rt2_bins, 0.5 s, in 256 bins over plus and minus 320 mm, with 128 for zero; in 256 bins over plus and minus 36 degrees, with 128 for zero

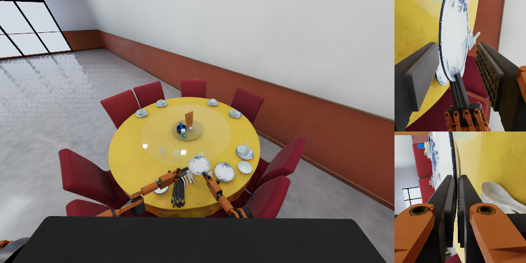R 492 -49 136, 85 41 -32, -30 -12 -95, 2. L 495 79 174, 60 -73 -31, 19 -24 95, 35. Base. Camera 54 3 958, 73 0 -68, 1 -100 1

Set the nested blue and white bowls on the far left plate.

0 130 126 129 129 127 124 255 127 129 132 127 128 128 128 128 128 128
